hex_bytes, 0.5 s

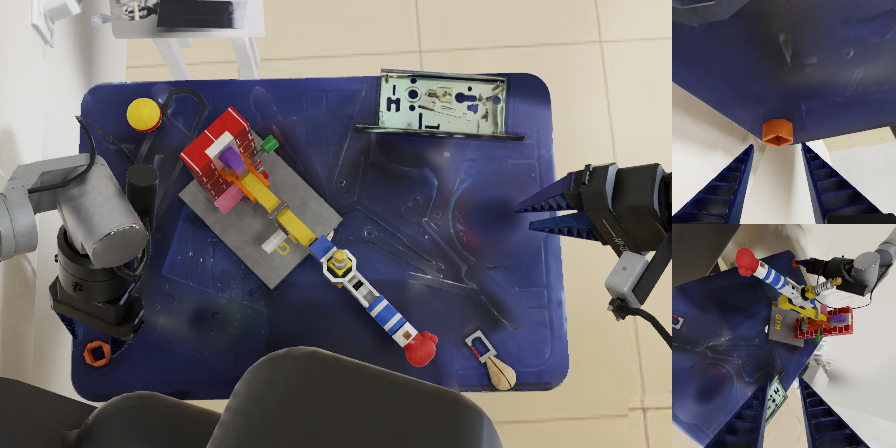R 208 874 170, -77 64 -3, -59 -69 42, 32. L -321 1131 47, -19 87 -46, 92 0 -38, 49. Camera 1166, 0 98 18, 100 0 0

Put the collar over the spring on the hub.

800800800800800800B1C7FB7FF88E800800800843
